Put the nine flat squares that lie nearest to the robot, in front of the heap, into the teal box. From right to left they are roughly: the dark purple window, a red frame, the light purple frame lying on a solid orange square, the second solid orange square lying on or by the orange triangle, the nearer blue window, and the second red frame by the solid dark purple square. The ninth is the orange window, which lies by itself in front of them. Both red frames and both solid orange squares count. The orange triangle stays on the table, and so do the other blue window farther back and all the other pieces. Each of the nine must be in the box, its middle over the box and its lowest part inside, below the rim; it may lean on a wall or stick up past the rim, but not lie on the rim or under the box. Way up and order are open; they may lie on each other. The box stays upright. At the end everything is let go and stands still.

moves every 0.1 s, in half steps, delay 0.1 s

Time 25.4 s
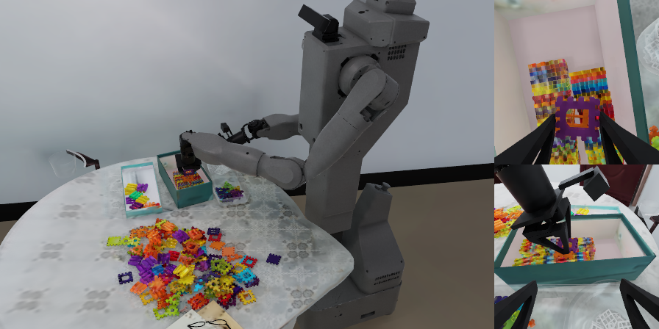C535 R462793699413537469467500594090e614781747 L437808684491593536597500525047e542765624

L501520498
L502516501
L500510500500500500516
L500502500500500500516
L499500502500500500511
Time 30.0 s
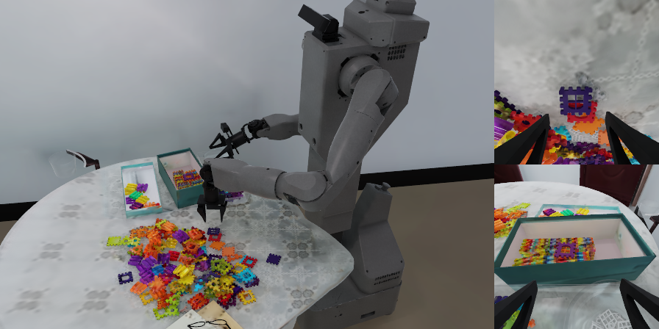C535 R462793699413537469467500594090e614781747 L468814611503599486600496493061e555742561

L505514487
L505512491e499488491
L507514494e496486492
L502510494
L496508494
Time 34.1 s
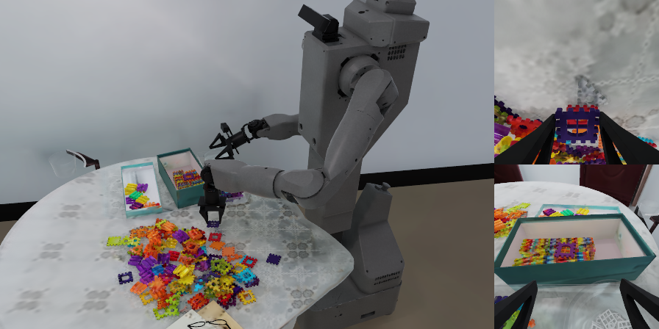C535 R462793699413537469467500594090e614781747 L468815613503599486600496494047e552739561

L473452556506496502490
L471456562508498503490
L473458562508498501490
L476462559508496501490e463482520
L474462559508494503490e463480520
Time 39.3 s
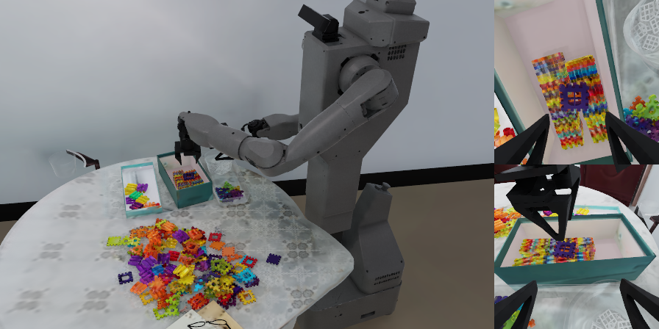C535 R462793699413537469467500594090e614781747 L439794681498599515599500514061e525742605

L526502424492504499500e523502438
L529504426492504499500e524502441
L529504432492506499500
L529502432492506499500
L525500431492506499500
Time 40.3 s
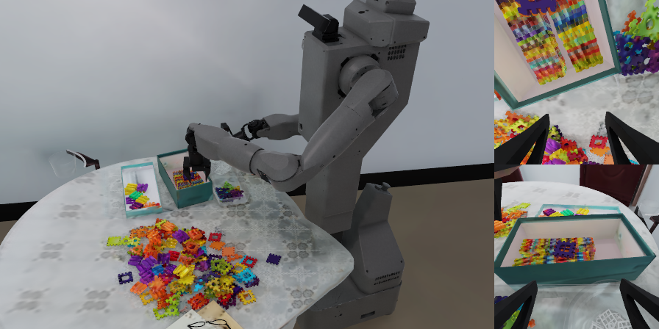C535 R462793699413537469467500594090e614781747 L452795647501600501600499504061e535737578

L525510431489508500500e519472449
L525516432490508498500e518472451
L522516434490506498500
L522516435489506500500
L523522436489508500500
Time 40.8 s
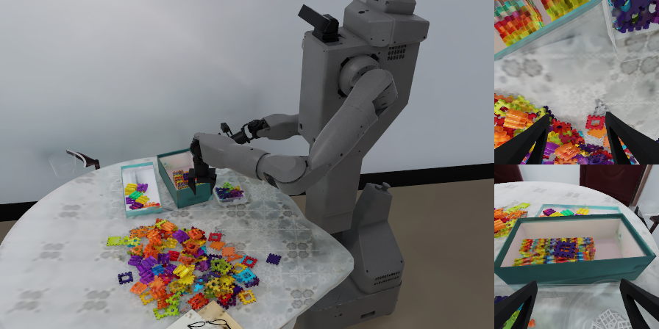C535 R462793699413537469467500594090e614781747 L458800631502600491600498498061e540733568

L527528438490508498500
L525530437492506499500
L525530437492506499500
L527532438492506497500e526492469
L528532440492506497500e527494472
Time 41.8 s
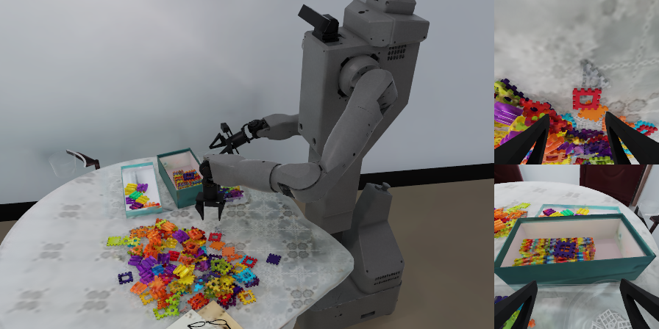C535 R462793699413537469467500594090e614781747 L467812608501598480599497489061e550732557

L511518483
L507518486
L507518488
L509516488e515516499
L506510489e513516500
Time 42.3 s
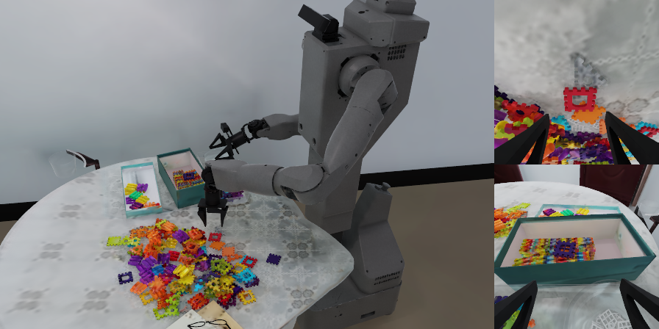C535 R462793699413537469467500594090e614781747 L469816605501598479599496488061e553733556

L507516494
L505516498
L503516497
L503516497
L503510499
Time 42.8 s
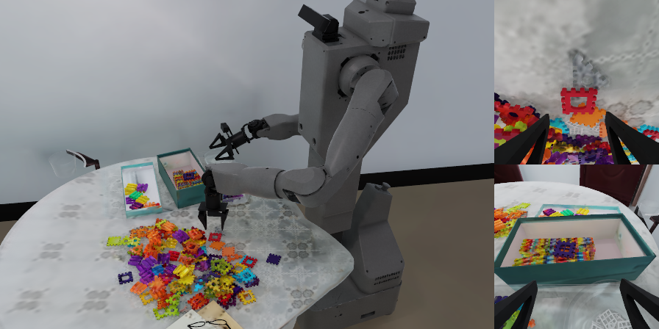C535 R462793699413537469467500594090e614781747 L469818603502598479599496489061e554735556

L502506501
hold
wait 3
L503512497499502502500
L506522496499502504500
L510524497
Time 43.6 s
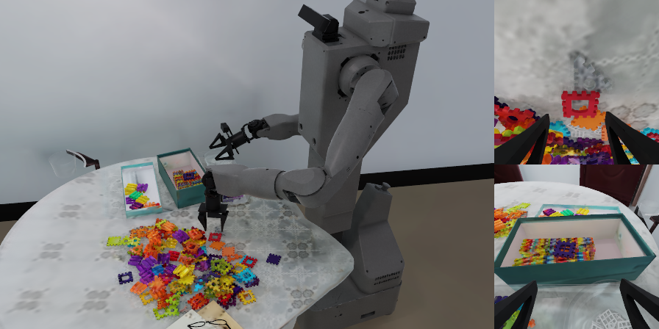C535 R462793699413537469467500594090e614781747 L469820603500598479599497488061e554736556

L509522499
L503518499
L499518497
L500514500e507518509
L502512501e508518507
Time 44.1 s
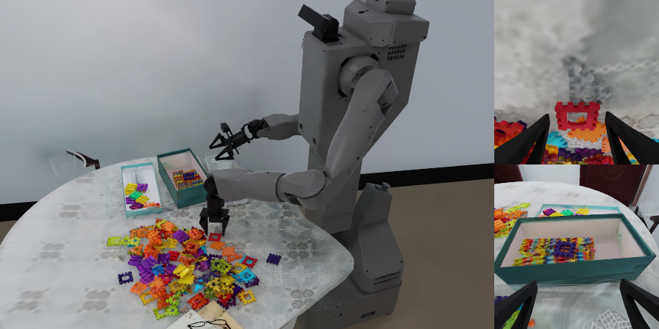C535 R462793699413537469467500594090e614781747 L470825602500598478599498488061e556738557

L508510503501500498475
L504504501501500498475
L499500502500500500488
L500500500500500500490
L500498500500500500490
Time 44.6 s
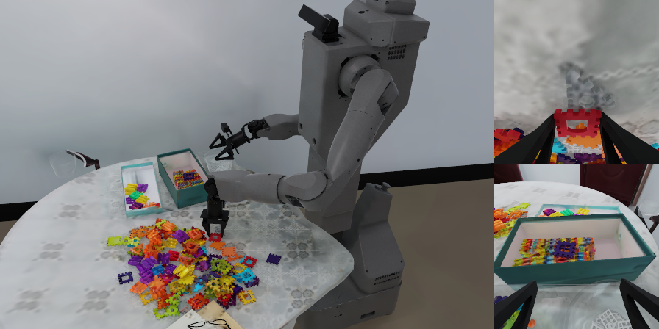C535 R462793699413537469467500594090e614781747 L470826603500598478599497488047e556740558

L500498500500500500490
L500494500
L500486500
L498476499
L499470502
L499466497
L499466496
L499478497
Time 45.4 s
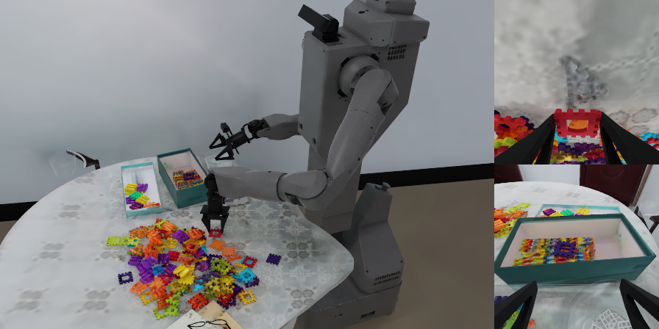C535 R462793699413537469467500594090e614781747 L470821603501598478599497487047e556738557

L498490499
hold
hold
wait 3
L498488506
L494476515
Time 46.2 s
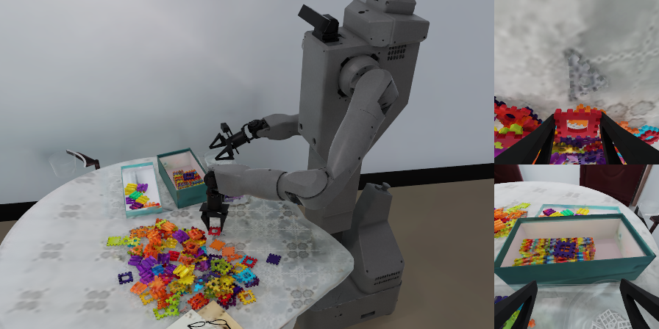C535 R462793699413537469467500594090e614781747 L470818603501598478599497488047e555736556

L486464533502500501490
L475456546504498501490
L471456562506498502490
L471460568506498502490
L474466565506498502490
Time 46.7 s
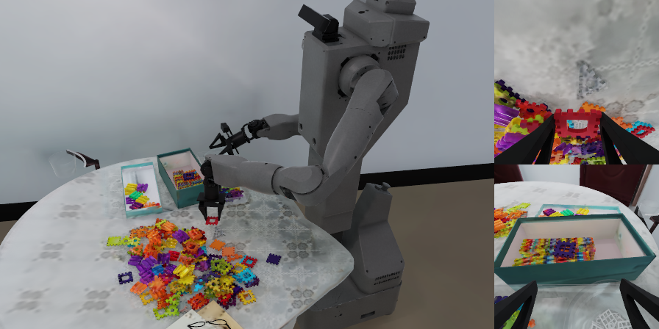C535 R462793699413537469467500594090e614781747 L467810611501598480599497490047e551735559

L473468562506498502490e456482527
L473468562504498501490e456478527
L466462558504496501490
L468464559506496502490
L472468560506496502490
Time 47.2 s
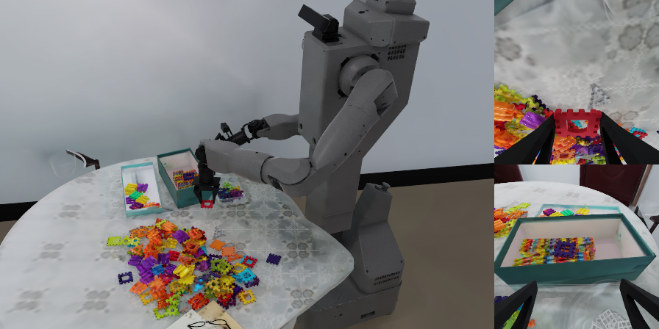C535 R462793699413537469467500594090e614781747 L460802628501599485600498494047e541732566

L475474561504496499490
L474474565504496499490e458482538
L471476568506498502490e458482540
L466474564505498504490
L468488565504496501490
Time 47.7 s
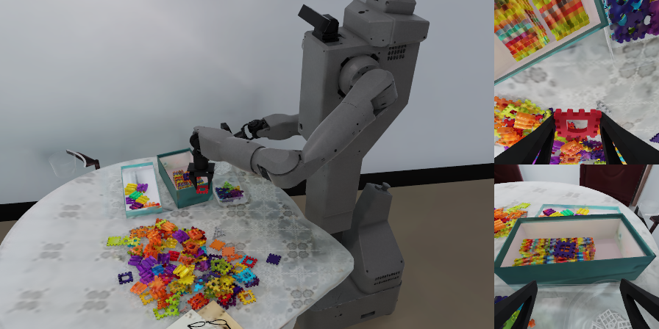C535 R462793699413537469467500594090e614781747 L454796643501599489600499497047e532730575

L473498567504496499490
L474500571506498500490
L476500572506498500490
L473502569504496501490e469496557
L474502571504496501490e468494559
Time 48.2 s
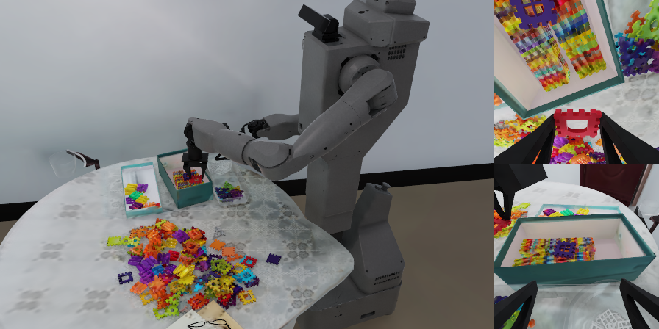C535 R462793699413537469467500594090e614781747 L448796659501600494600499501047e525731588

L475514563
L477530556
L488548534
L498552518
L502550505
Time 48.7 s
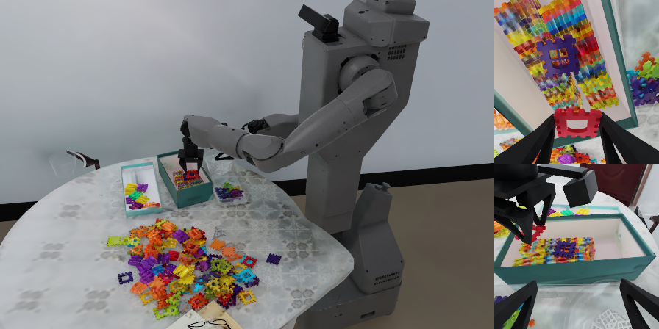C535 R462793699413537469467500594090e614781747 L443801670500600495600500502047e521733599

L499530497
L498522499
L497520501
L497520501
L501520504
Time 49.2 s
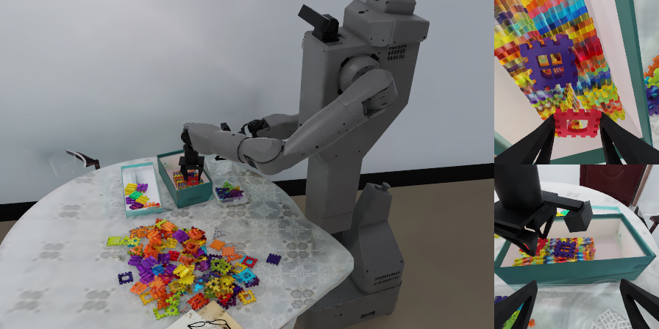C535 R462793699413537469467500594090e614781747 L444808669501600494600499502047e523737601

L499518504
L499516502
L499516502
L500516500
L499510502500500500516
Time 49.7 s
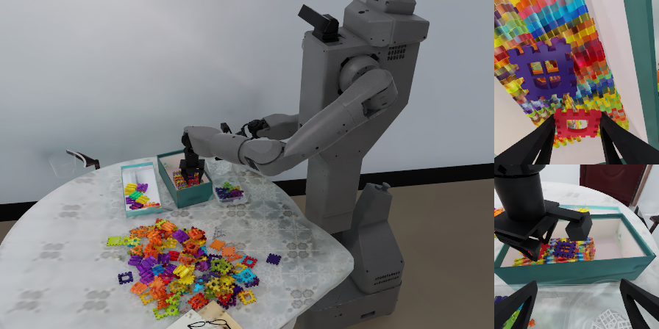C535 R462793699413537469467500594090e614781747 L444813669501600495600499502047e524739603

L499504502500502500516e504510506
L497500501500502500511e504508506
hold
hold
hold
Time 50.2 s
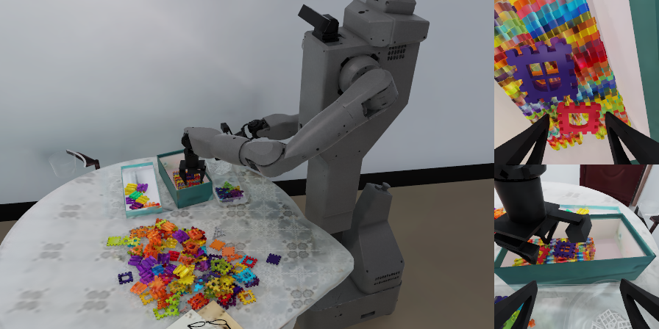C535 R462793699413537469467500594090e614781747 L443813670501600495600499501061e524739603

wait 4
L500490500
L499478502
L498452499
L496430499
L497422486
L500426472
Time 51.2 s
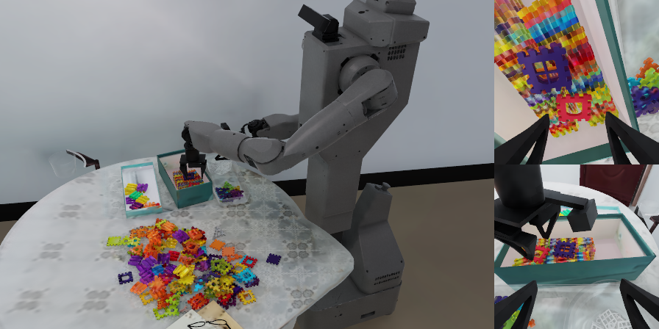C535 R462793699413537469467500594090e614781747 L444802671502600495600498500061e523736599

L513452452
L522474435
L528494425502498501500
L530502424
L533504427
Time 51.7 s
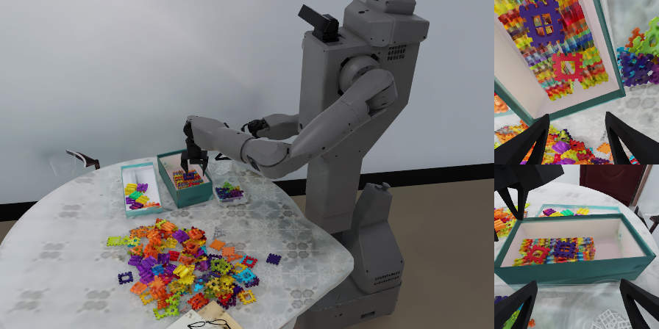C535 R462793699413537469467500594090e614781747 L449796657501600495600499501061e527732586

L532500431503498499500
L529500432
L529504432
L532510431502498501500
L531514433e545494442
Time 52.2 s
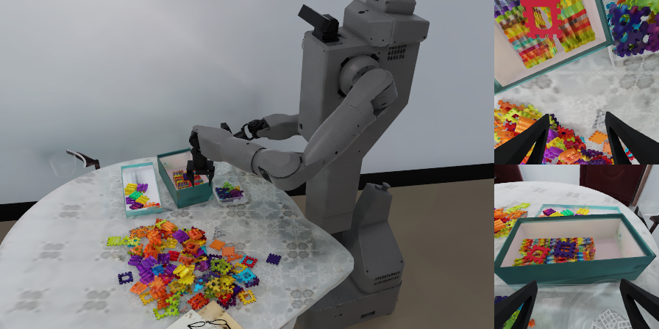C535 R462793699413537469467500594090e614781747 L456796642501600496600499502061e536732572

L534518431503500499500e546494444
L530516430
L529516432502498501500
L530518434
L535520434504500499500
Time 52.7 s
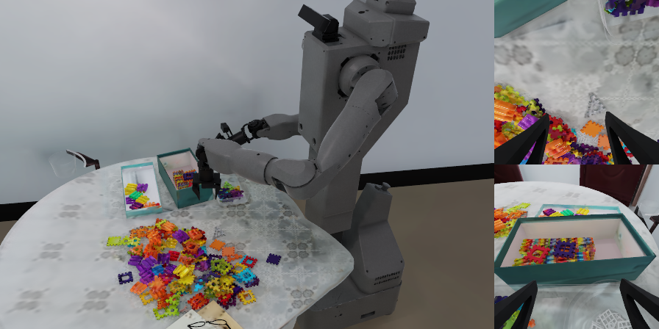C535 R462793699413537469467500594090e614781747 L463800625500600498600500502061e548732560

L533520433
L533520433
L532520435503498499500
L532518437
L532520435
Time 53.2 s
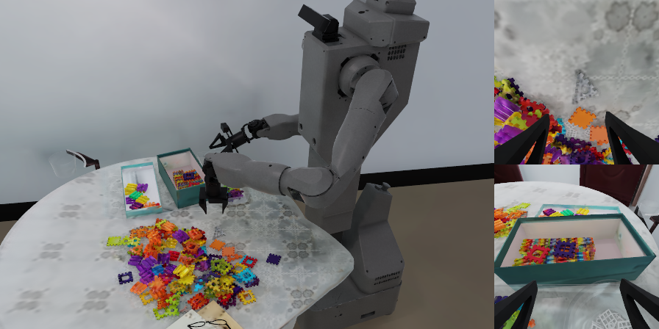C535 R462793699413537469467500594090e614781747 L471806609501600501600499501061e560732551

L533520433
L532518435503498499500e555506473
L532518435e556506476
L534522436503498499500
L525518460
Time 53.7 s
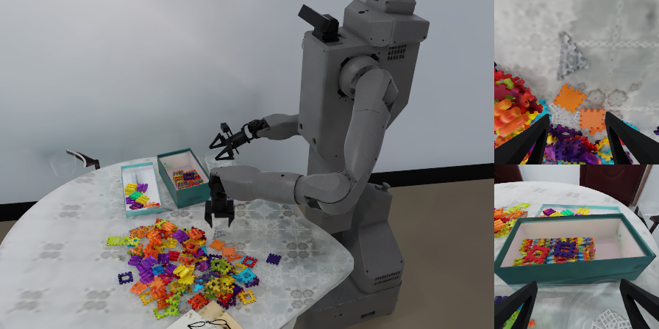C535 R462793699413537469467500594090e614781747 L476809595500600503600499502061e570733545

L521516465
L516516468
L517514466
L514510473
L510512478
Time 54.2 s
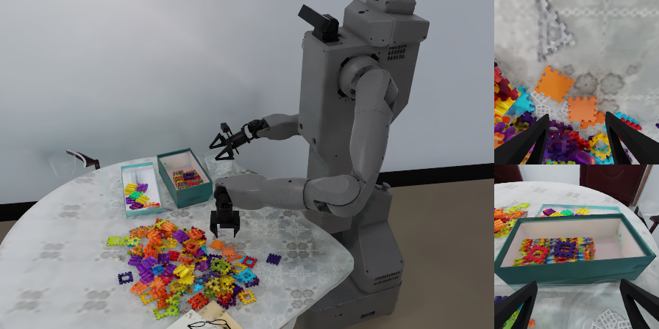C535 R462793699413537469467500594090e614781747 L482814586501600503600499502061e576732542

L506514483
L507516488
L508514490
L505508493
L502508494
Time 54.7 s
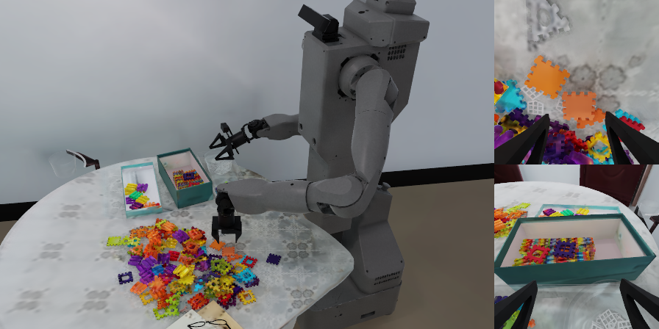C535 R462793699413537469467500594090e614781747 L482816584501600503600499502061e578733542

L501512498
L501514498
L503514499
L500508500
hold
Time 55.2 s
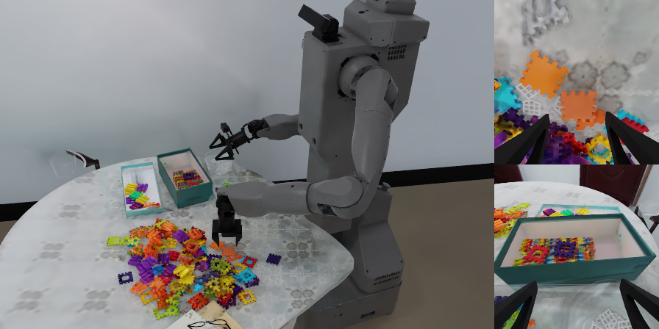C535 R462793699413537469467500594090e614781747 L482819583501600503600499503061e578734542

hold
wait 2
L502510501
L503522503
L505530504
L507534505
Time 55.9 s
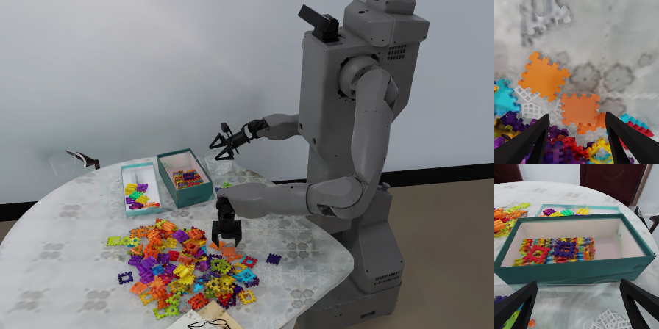C535 R462793699413537469467500594090e614781747 L482821583500600503600500503061e578734542

L504522501
L500512500
L498504499502500501475
L498500499501500503475
L500500500500500500488
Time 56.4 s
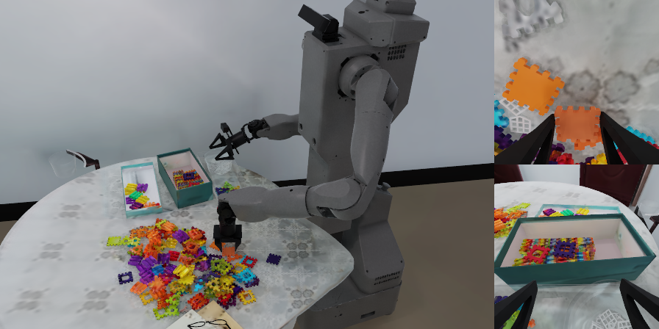C535 R462793699413537469467500594090e614781747 L483826583500600504600499502047e578736543

L502500501500500500490
L500498500500500500490
L503500499500500500490
L502494501
L500488500
L500478500
L500470500
L496464499
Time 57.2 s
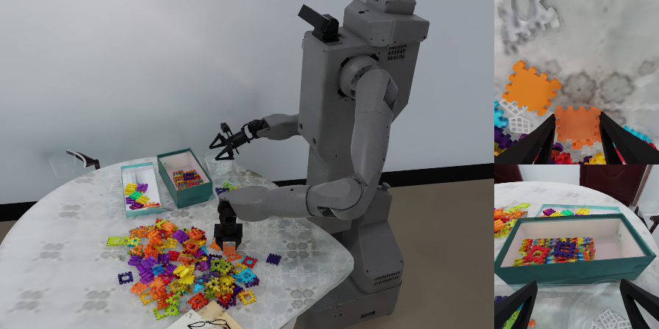C535 R462793699413537469467500594090e614781747 L484824584501600504600499502047e579736543

L495460496
L497474497
L499488497
hold
hold
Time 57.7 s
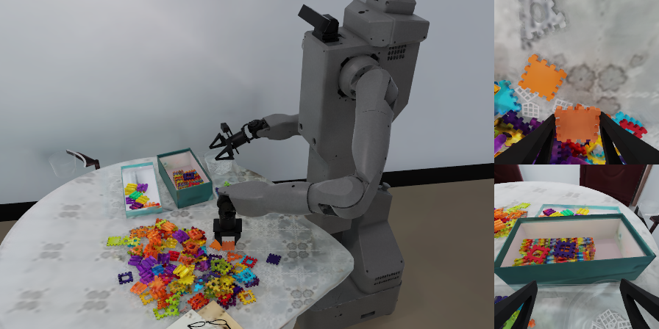C535 R462793699413537469467500594090e614781747 L483818583500600504600500502047e579733542

hold
L495488509
L492476516
L482468536
L471464551
L465468566
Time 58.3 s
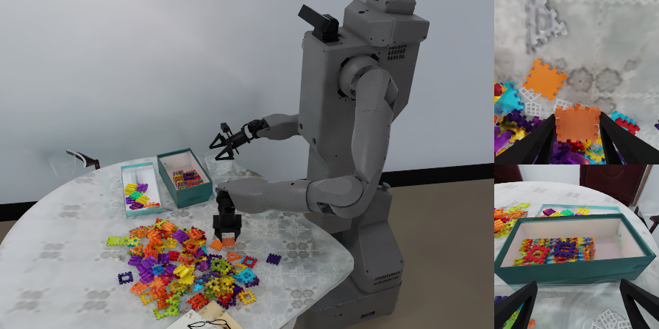C535 R462793699413537469467500594090e614781747 L482814588502600503600498503047e576733543

L464472570
L467476567
L468478563
L467478562
L467478562
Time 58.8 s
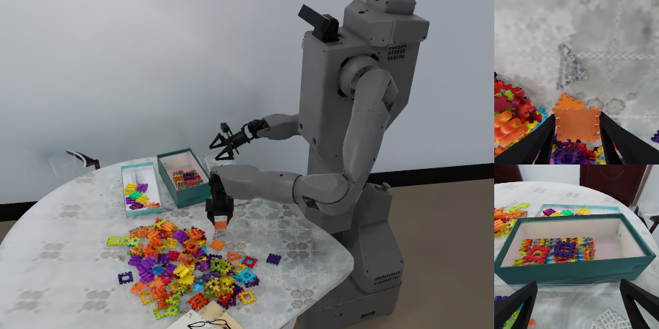C535 R462793699413537469467500594090e614781747 L475808603501600504600499503047e567734547

L466478564
L467480560e457514535
L467480560e458514538
L468482563
L470480564
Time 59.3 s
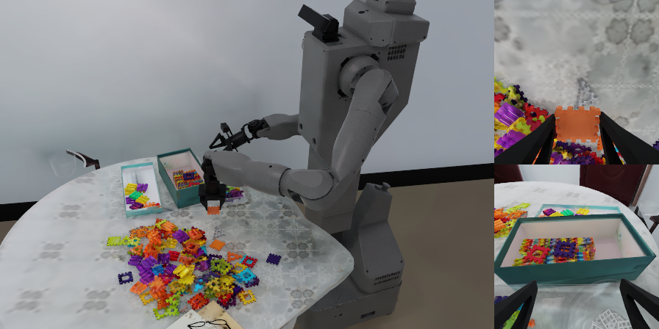C535 R462793699413537469467500594090e614781747 L468803618501600504600499503047e556736555

L467478562
L465478562502502501490
L467478562
L468482563
L468482565
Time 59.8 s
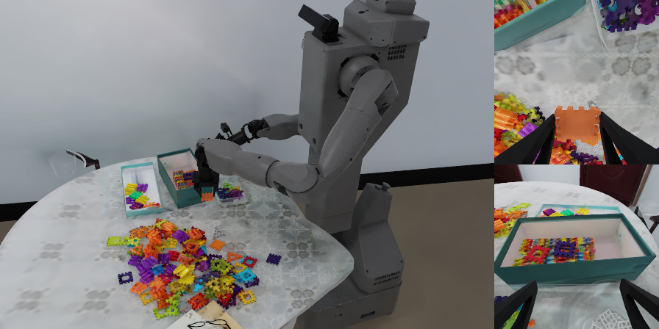C535 R462793699413537469467500594090e614781747 L461798633501600505600499502047e546737564

L468484565
L468486565
L466492564
L466496564
L469498567
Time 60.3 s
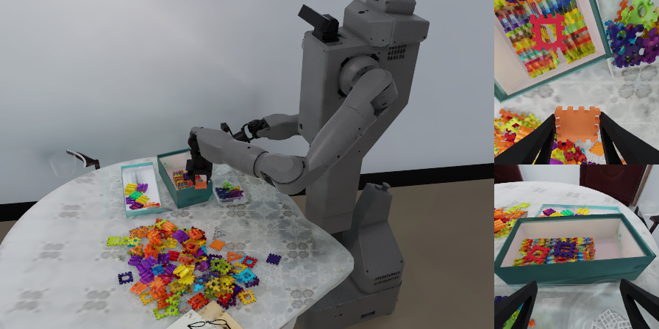C535 R462793699413537469467500594090e614781747 L453795650501600506600499502047e535736577

L469498567
L469498567
L467498567
L469512561
L473526556e474502559
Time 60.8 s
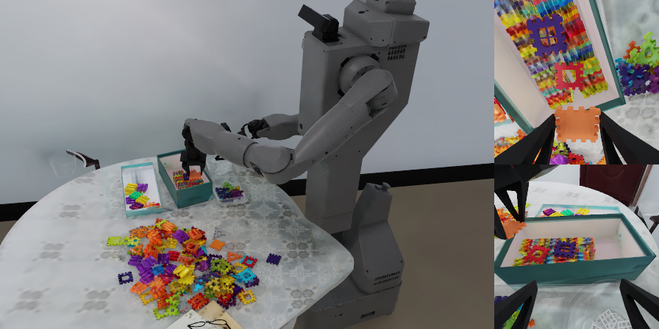C535 R462793699413537469467500594090e614781747 L445796665501600506600499502047e527737590

L485544535
L496548518
L498544506
L498528499
L499522502
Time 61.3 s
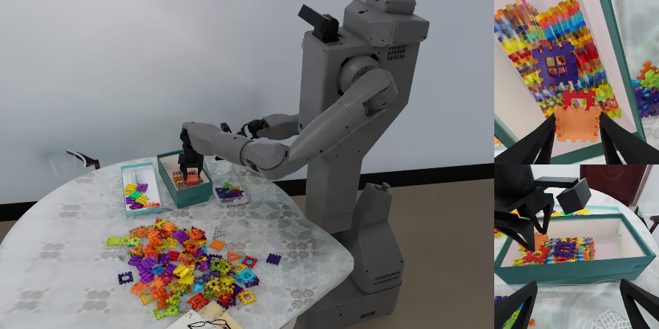C535 R462793699413537469467500594090e614781747 L443806670501600505600499503047e525739598

L497522501
L499522504
L501522503
L502518501
L500518500
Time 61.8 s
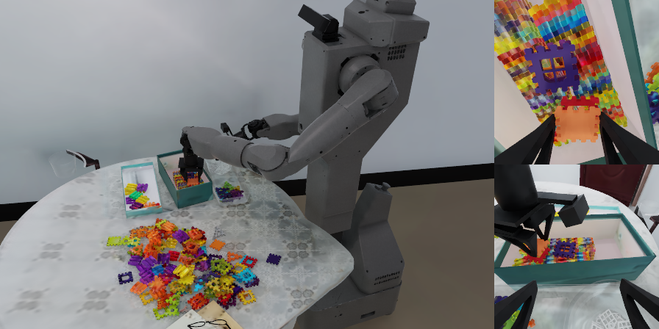C535 R462793699413537469467500594090e614781747 L443810670501600505600499502047e526742600

L497518501e509518512
L499516502e508518514
L505514504500502500516
L503506503500502500516
L499500502500500500511
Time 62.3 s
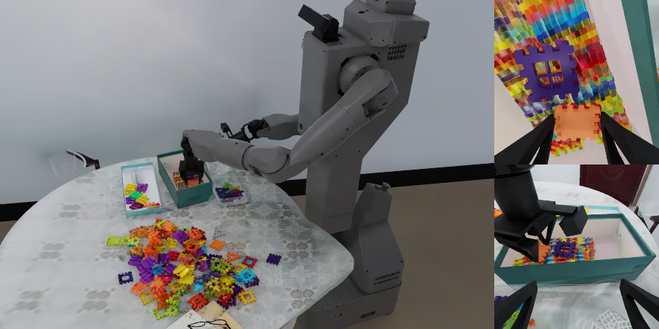C535 R462793699413537469467500594090e614781747 L443813670501600505600499502060e528744601

hold
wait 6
L499488497
L498476499
L499452497
L498432499
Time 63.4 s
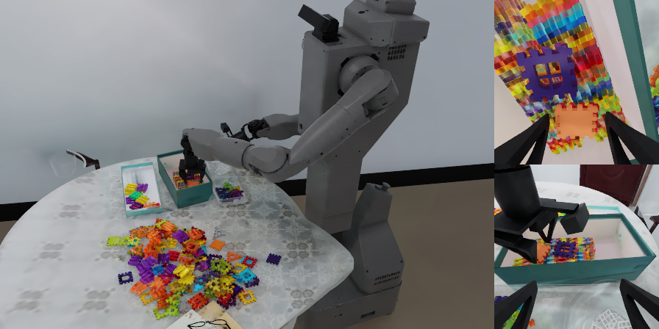C535 R462793699413537469467500594090e614781747 L444809671502600505600498502061e527742600

L506430485
L512432474
L528456457
L538480444
L546498438500502500500
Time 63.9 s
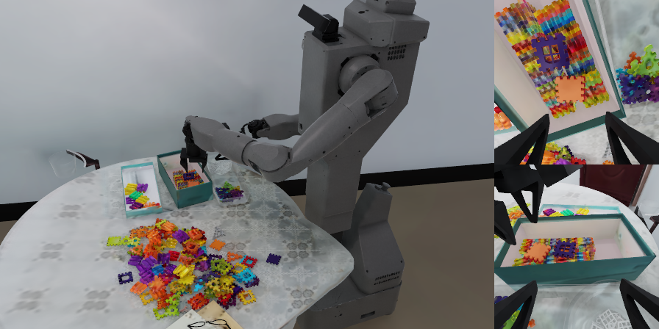C535 R462793699413537469467500594090e614781747 L447795666500600505600500501061e527737591

L549506437
L552506440501504498500
L551504442501506498500
L551506442501506498500
L551508442501506498500
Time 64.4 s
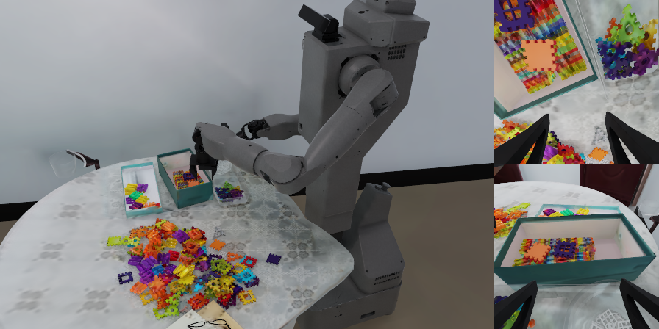C535 R462793699413537469467500594090e614781747 L459795651500600505600500497061e538738574

L551510442501506498500
L551512442501506498500
L551516442501506498500
L550518444502506501500
L550518444502506501500e553490447
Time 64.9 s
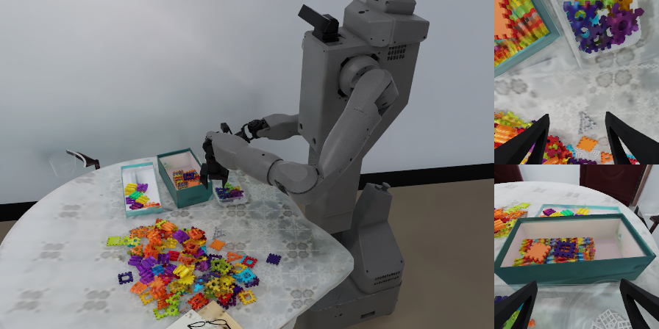C535 R462793699413537469467500594090e614781747 L471798638500600506600500491061e550737561

L552518445501506498500e552488451
L549516441501506498500
L546512444500506500500
L547514443500506500500
L550516444501506498500
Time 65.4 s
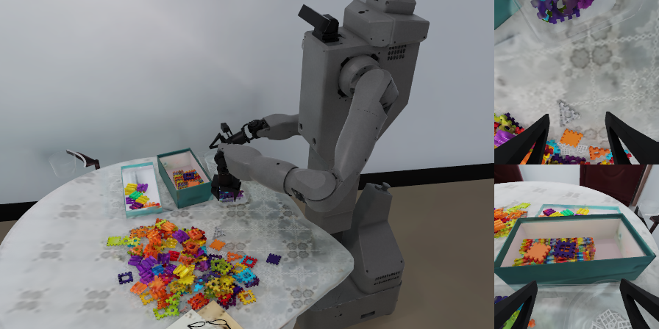C535 R462793699413537469467500594090e614781747 L482801626502600507599499486061e562736551

L550518444501506498500
L550518444503506499500
L550516444503506499500
L552518445501506498500
L552516445500506500500
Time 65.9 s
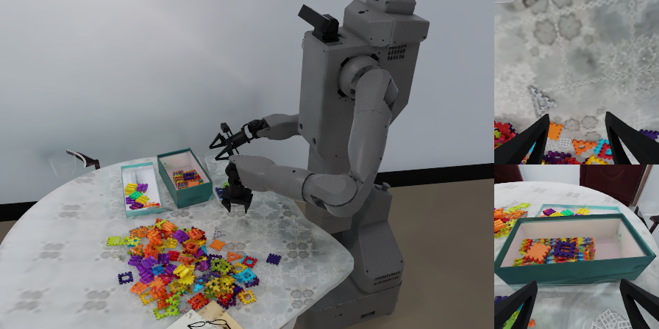C535 R462793699413537469467500594090e614781747 L493805613502600508598499480061e576733543

L552516446500506500500
L552518445501506498500
L550518444501506498500
L550516444501506498500
L552516446500506500500e566488482
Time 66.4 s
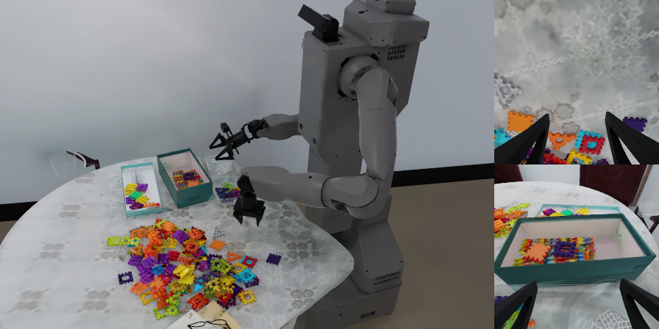C535 R462793699413537469467500594090e614781747 L505809598503600509596499473061e591728536

L552516446500504500500e566488484
L558522447501504498500
L554518445501506498500
L550516444
L532510465
